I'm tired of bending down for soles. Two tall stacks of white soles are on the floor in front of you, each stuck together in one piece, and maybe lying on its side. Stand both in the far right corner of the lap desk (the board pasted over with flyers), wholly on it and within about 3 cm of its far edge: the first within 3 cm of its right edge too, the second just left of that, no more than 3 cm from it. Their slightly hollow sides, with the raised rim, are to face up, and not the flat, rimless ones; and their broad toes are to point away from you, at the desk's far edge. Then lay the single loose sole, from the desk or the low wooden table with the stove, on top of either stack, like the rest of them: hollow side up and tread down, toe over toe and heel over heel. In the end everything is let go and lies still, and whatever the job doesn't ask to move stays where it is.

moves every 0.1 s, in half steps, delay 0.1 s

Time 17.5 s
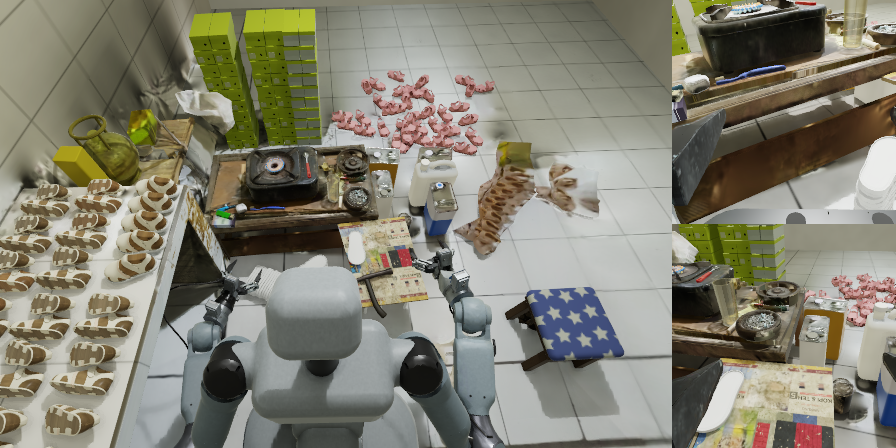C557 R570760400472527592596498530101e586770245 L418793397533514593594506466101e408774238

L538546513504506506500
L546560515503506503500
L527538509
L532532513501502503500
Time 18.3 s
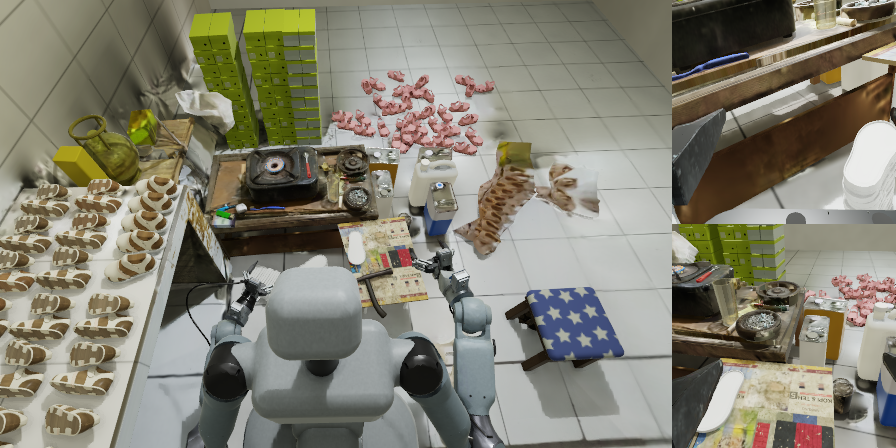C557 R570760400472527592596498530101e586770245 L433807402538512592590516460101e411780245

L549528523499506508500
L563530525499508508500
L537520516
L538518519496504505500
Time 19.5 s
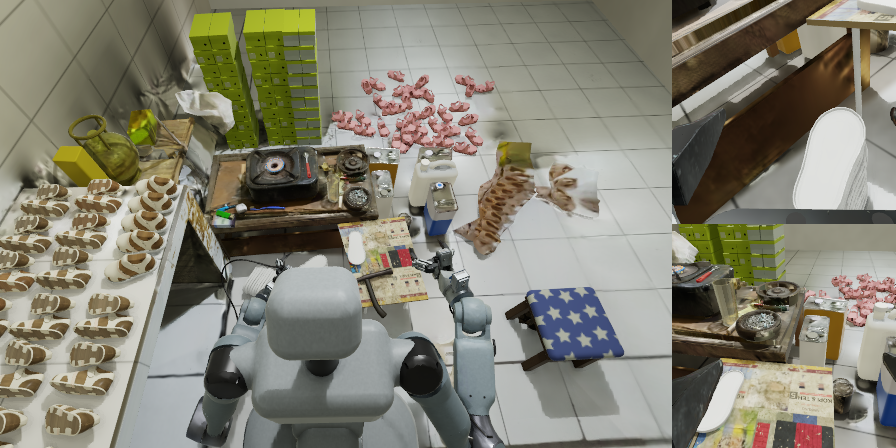C557 R570760400472527592596498530101e586770245 L462823416549535580577524441101e406788268

L498538512473520512500
L488538504472522509500
L470540501472520509500
L466540499472520509500
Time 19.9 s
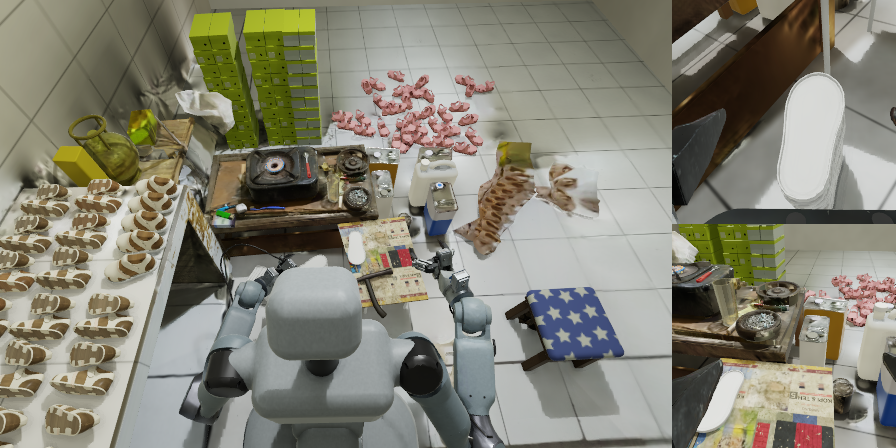C557 R570760400472527592596498530101e586770245 L461831416557554562565515426101e398787282

L463544498470520509500
L465544499472518508500
L476530503484510505500
L496526507491504501500
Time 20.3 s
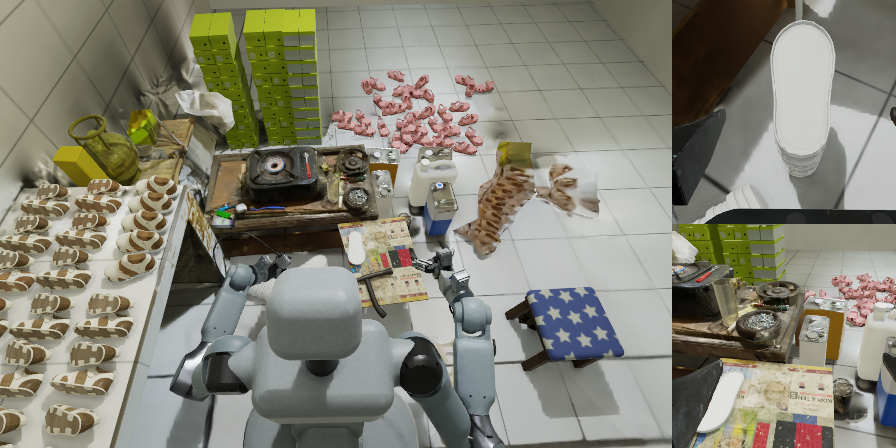C557 R570760400472527592596498530101e586770245 L456838415561566545556505417101e391784293

L510528508494504500500
L514528509
L510522508497502501500
L509520505496502501500
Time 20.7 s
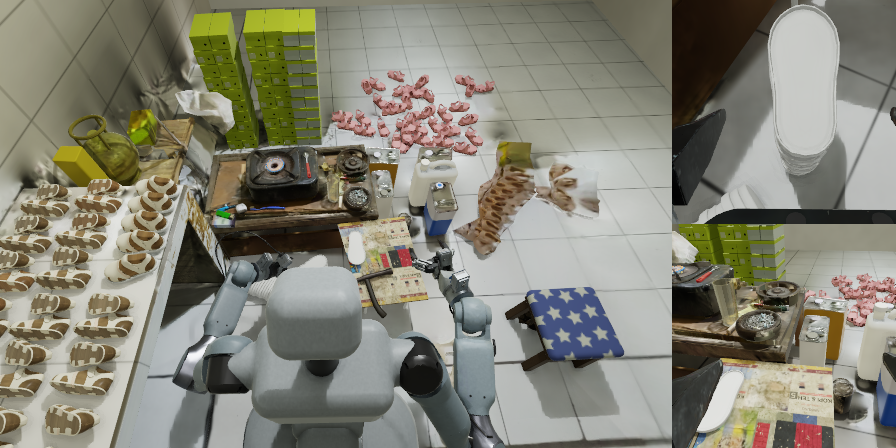C557 R570760400472527592596498530101e586770245 L457843417562568540554502416101e392784298

L506514506
L506514506497502501500
L507514504
L506512506
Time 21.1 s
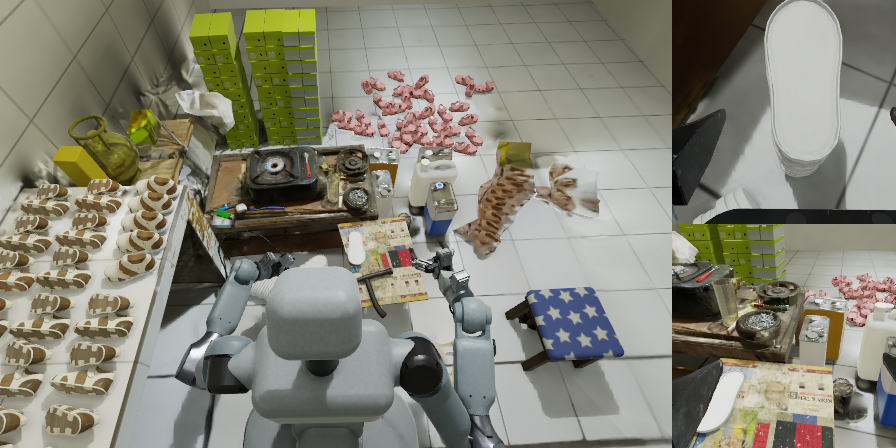C557 R570760400472527592596498530101e586770245 L459846418562569538552500415101e393785301

L505512504497502501500
L501506503
hold
hold
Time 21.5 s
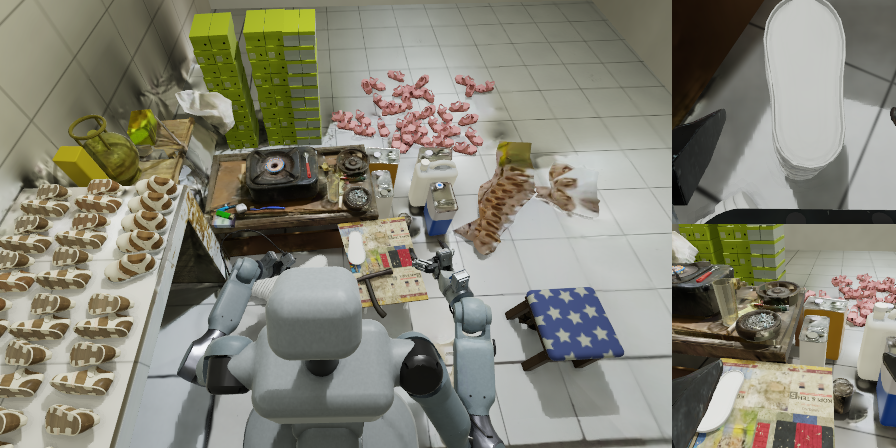C557 R570760400472527592596498530101e586770245 L459848419562569537552500414101e394785303

hold
L520518509
L539532517
L534524513
L522522511
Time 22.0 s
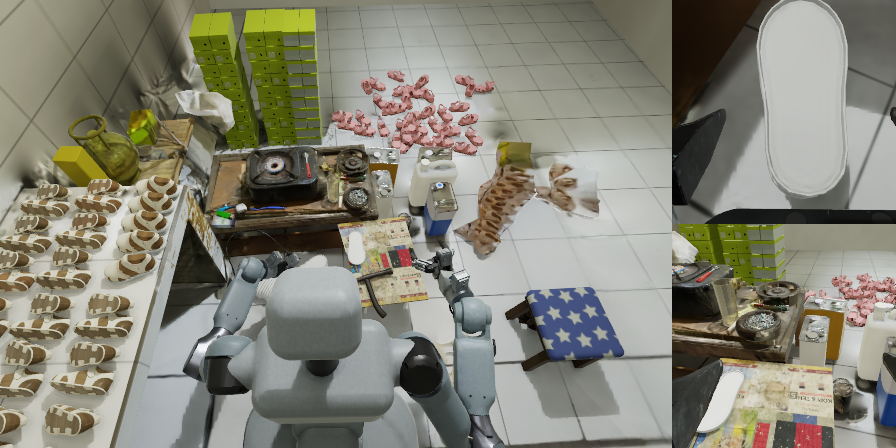C557 R570760400472527592596498530101e586770245 L465852420562570536551499414101e398786305

L520522517
L524520510
L516518509
L511516510
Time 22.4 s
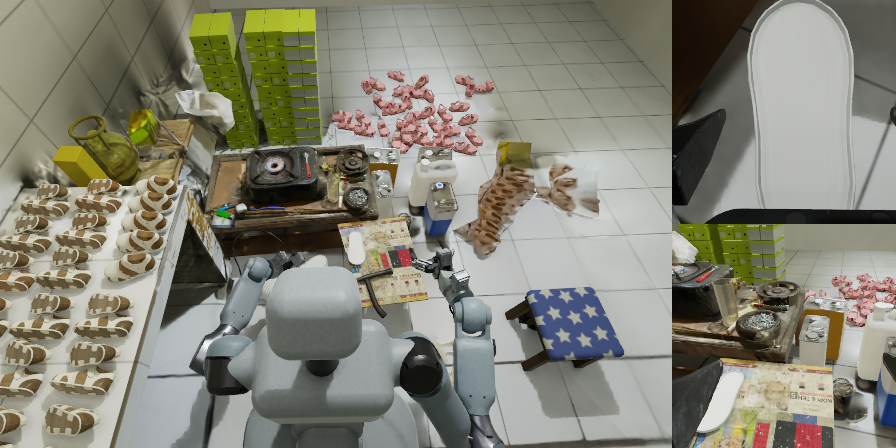C557 R570760400472527592596498530101e586770245 L468855422562570537551500414101e401788308

L512514508
L508508507
L506508506
L508508507
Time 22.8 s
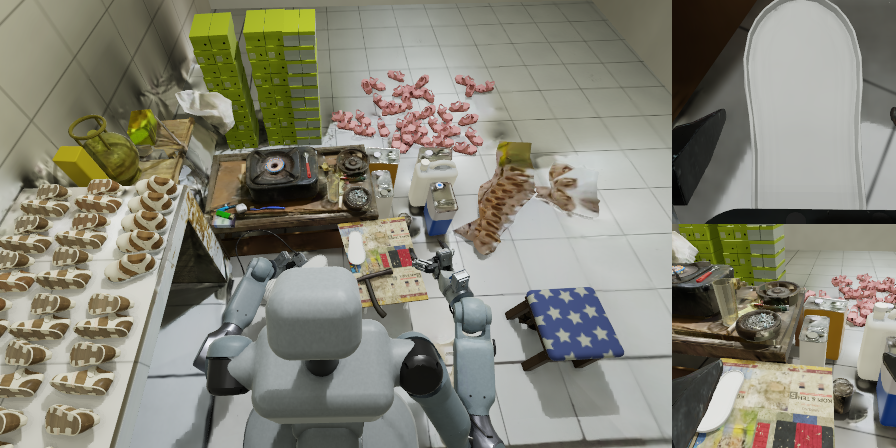C557 R570760400472527592596498530101e586770245 L470858424562570537552500414101e403788310

L508510507
L508510507
L504506506
L503502503501500498460
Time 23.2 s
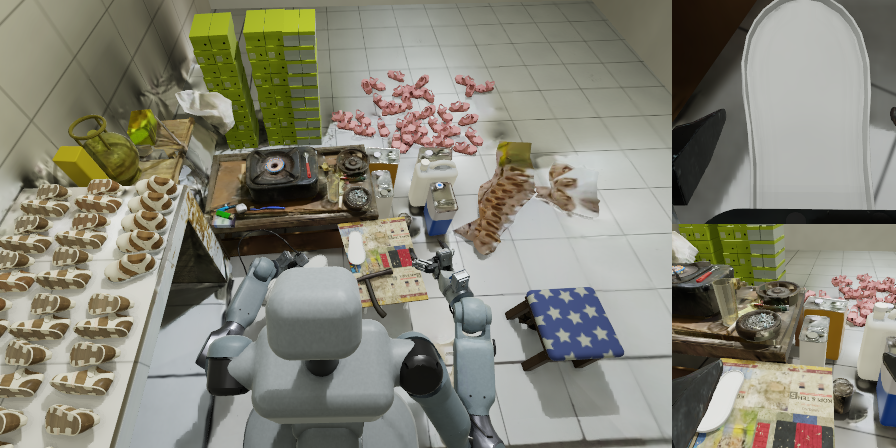C557 R570760400472527592596498530101e586770245 L472859425562570537552500414101e404788311

L499500502501500498460
L499500502500500500460
L499500502500500500460
L500500500500500500460
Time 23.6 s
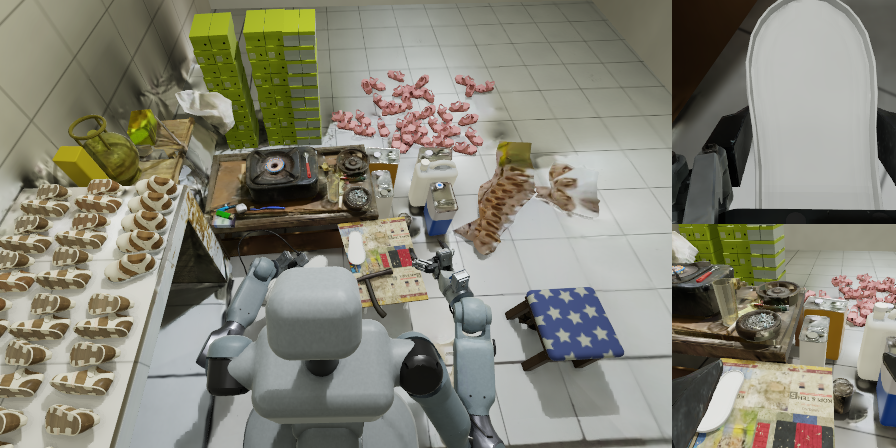C557 R570760400472527592596498530101e586770245 L472860425562569537551499414064e405788311

L500500500500500500460
L500500500500500500460
L500500500500500500460
hold
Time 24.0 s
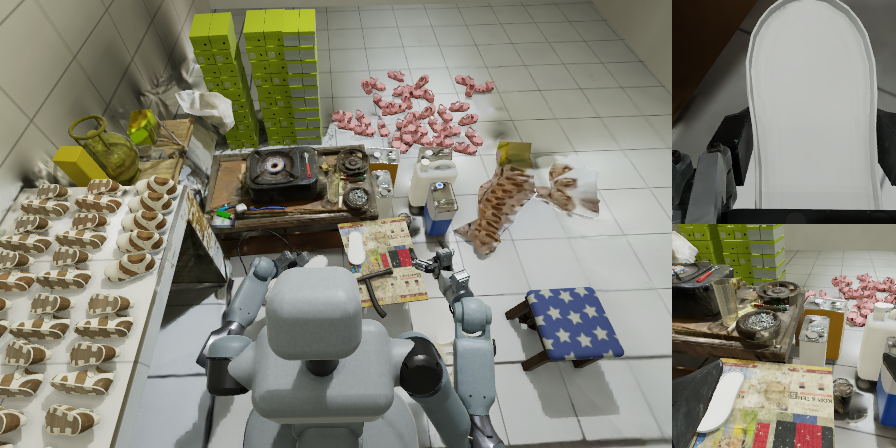C557 R570760400472527592596498530101e586770245 L472859425562569537551499414062e404788311

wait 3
R496528511499508491500 L500476500
R492554525495518484500 L500452500
R478554522494516487500e518494508 L503438503
R468536525501510484500e531488515 L506424506508496494490
R465530528505508478500 L508418501511490493490
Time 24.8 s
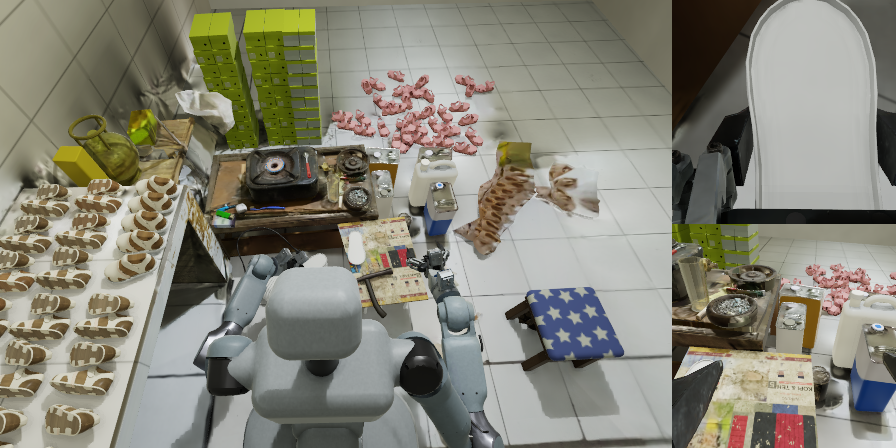C557 R570769405487531594598487518101e587770247 L472853424561570537552499415062e403788309

R464526526506508481500 L509422497510490495490
R462512525508506482500e523506533 L512418496513490492490
R461506527508504482500e529504539 L512414496516488491490
R461504527509502478500 L511414493514486490490
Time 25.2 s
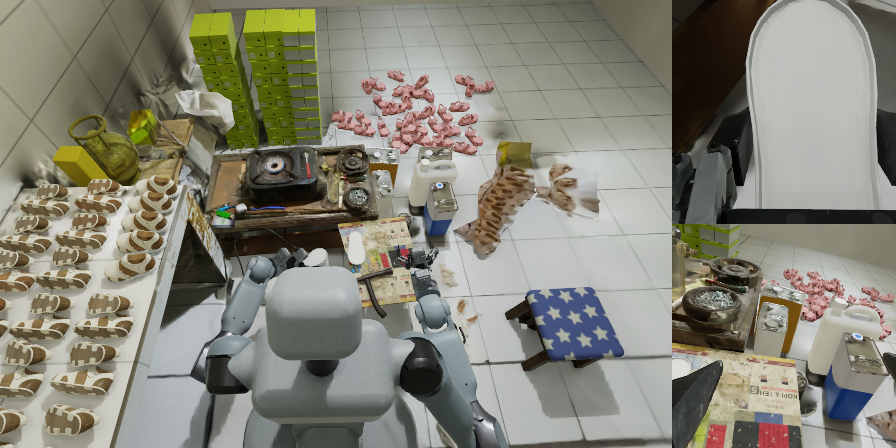C557 R564773410498527596595471510101e591771252 L473839423561565546559502419062e402789301

R475506517506500487500 L511438497511492493490
R473506518508500490500 L511438497511490493490
R473500525512502483500 L510426495513486492490
R460502527513502481500e506518544 L516410491516486489490
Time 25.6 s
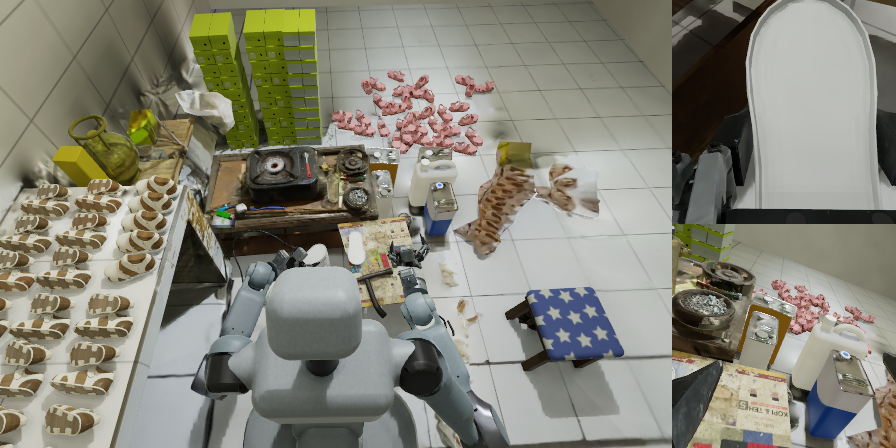C557 R559773415502520598591459506101e593773258 L474828422558559556567505426062e404791293

R473502516508502488500e506510532 L512436496511492493490
R469502517508498488500 L509440499509492492490
R467496523512500483500 L506426500512486489490
R458498526515500482500 L512410496515484488490
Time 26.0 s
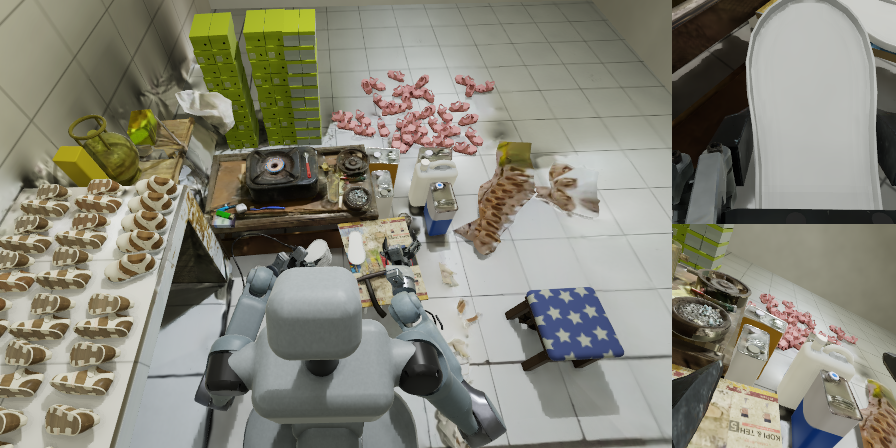C557 R553772419505511599586448501101e593776265 L475817421556552565573506432062e408792286

R473502518509500491500 L509436497511492493490
R471504518509498491500 L508436501511492491490
R463494522514500484500 L503424505512486489490
R454496525516500484500 L509410503513486485490e521504482
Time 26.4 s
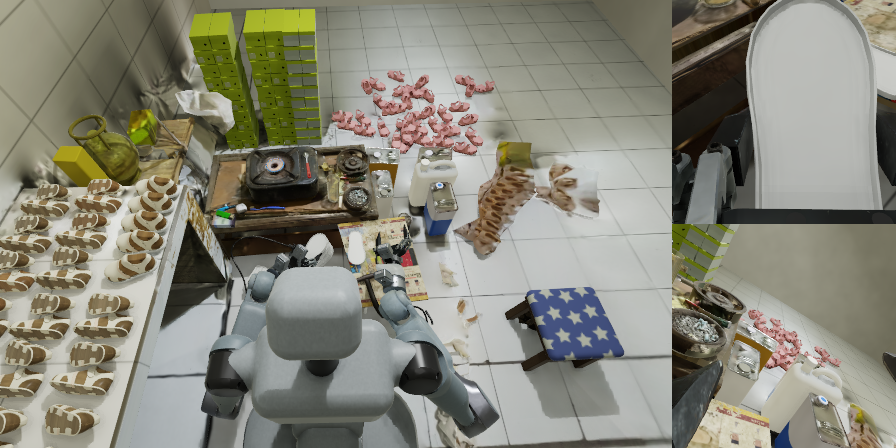C557 R546770423506501600580440496101e592780272 L476805420553544573579506439062e414794281

R469500517509498491500 L508436503511492491490e498498493
R465504516511498491500 L504442506509492491490
R454498518517498487500e467524523 L505428510511488487490
R442504521517496487500e461528527 L506408515514486484490
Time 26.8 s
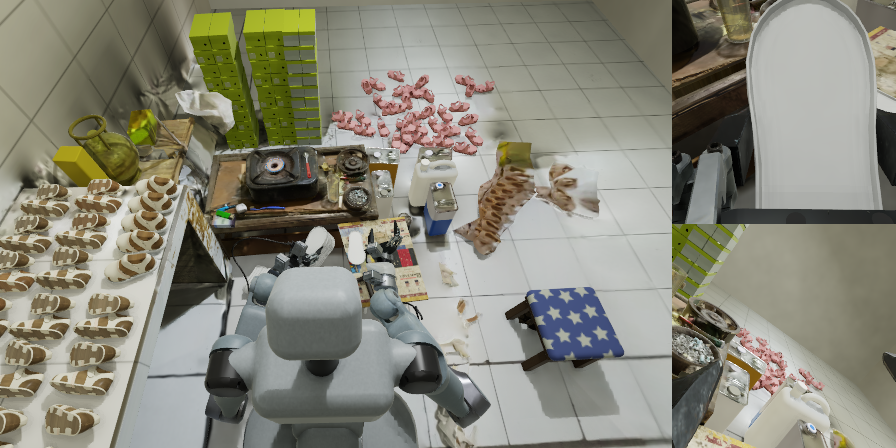C557 R538769427505490599574433490101e588784278 L477793421549536579584503446062e417794279

R468506515511498493500 L504438508510492489490e491498508
R463508511512498496500 L501442515508494488490e479498518
R444506509521496494500 L500432525509492486490
R431514511523492495500 L504412531511490478490
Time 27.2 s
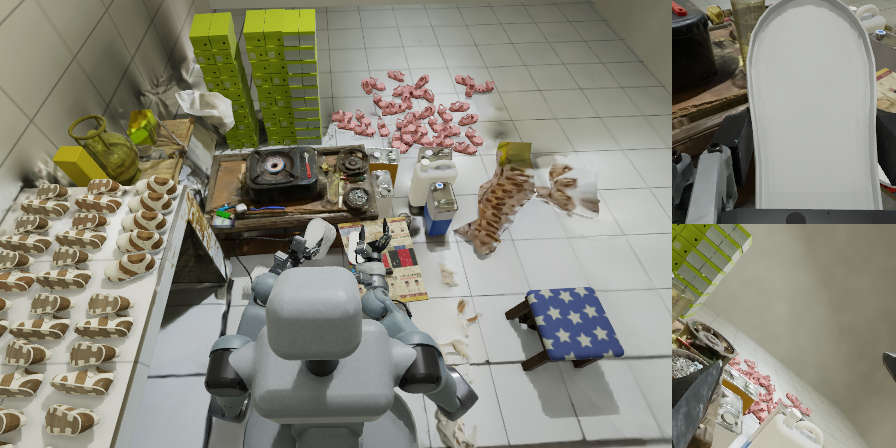C557 R527768429501475597570431481101e581788283 L478781425546526585588496453062e419795280

R459516509511496497500 L502438520509492486490e495502522
R458516507511496499500 L499444523507492485490e482500530
R438508503522492499500 L503434530506492481490
R425520503522490499500 L506420538508492477490
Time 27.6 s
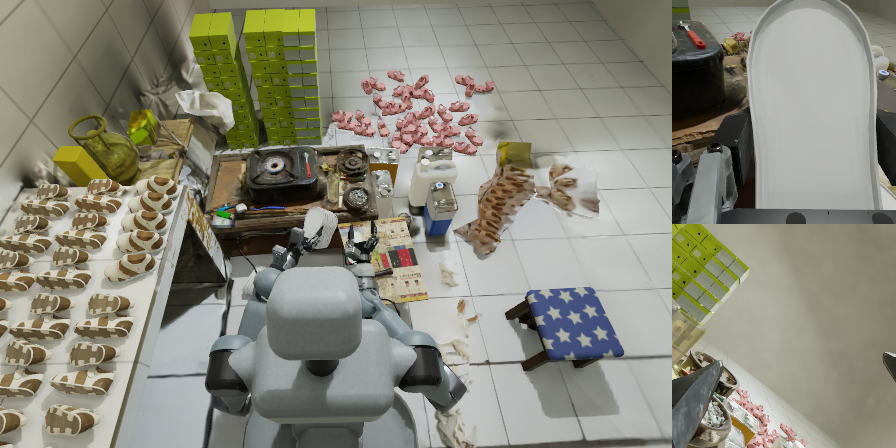C557 R518769430497464593570433476101e576791288 L478772429543519588590488459062e421796284

R458520505511496499500 L501448523506496487490e496500532
R488512504 L498454531503494484490e487498538
L503448543501494477490
L509440541504496476490
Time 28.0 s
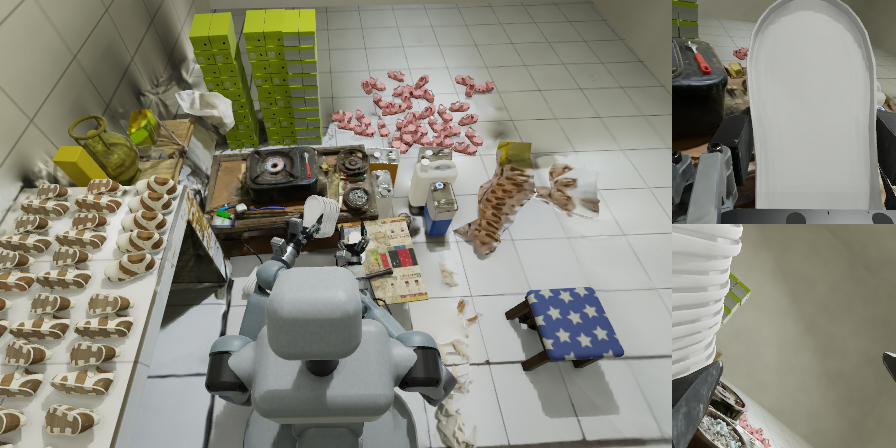C557 R511772431494458591570434474101e572793292 L478762436541512590590476463062e425797292

L510448546501494473490
L514450553496494467490e528496562
Re511496510 L515460539497498478490e491494552
Re513496511 L527468526496500482490
